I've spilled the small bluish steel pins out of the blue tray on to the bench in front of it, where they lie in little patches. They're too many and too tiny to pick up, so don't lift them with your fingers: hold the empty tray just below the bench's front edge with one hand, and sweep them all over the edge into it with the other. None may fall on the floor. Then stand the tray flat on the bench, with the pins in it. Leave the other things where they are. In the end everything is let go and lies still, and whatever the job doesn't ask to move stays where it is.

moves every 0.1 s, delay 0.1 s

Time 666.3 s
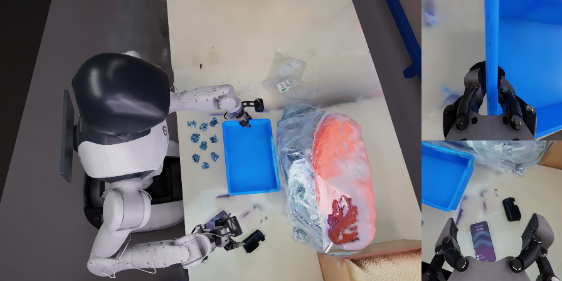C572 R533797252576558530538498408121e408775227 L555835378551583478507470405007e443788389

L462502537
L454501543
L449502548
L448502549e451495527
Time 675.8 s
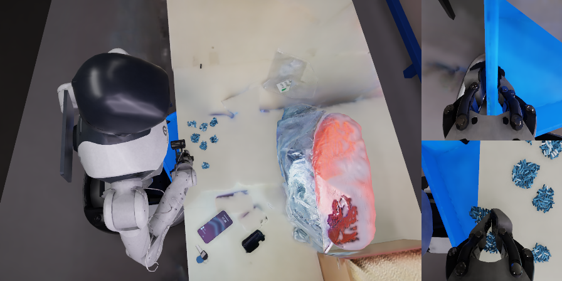C572 R469845343491575565599498516000e440786232 L446870397555583502547471417007e366754375

R494482499
R526479499501503500500
R549483496501505498500
R566490489501509496500
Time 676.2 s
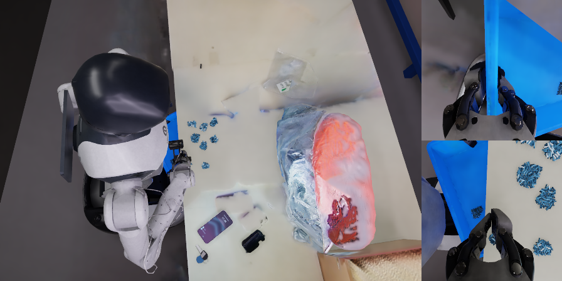C572 R471840341490576565599500514000e440785231 L446870397555583502547471417007e366754375

R570494486501510496500
R571497483501511496500
R572497482501511496500
R554497487501508497500
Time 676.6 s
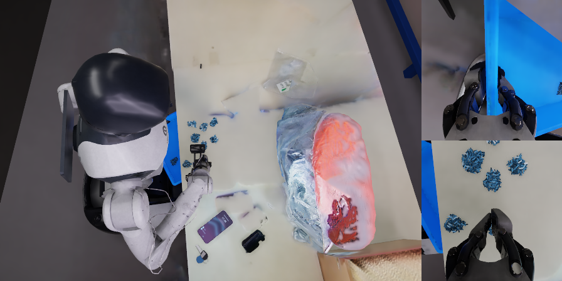C572 R498839334503576565600496500000e447785231 L446870397555583502547471417007e366754375

R540496492501506497500
R518496499501503499500
R507496502
R501497504
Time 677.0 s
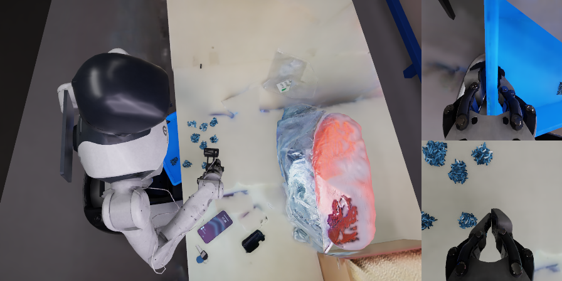C572 R511839330510576565600493493000e451785232 L446870397555583502547471417007e366754375

R501497503
R500497503
R500497503
R500497503
R500498502
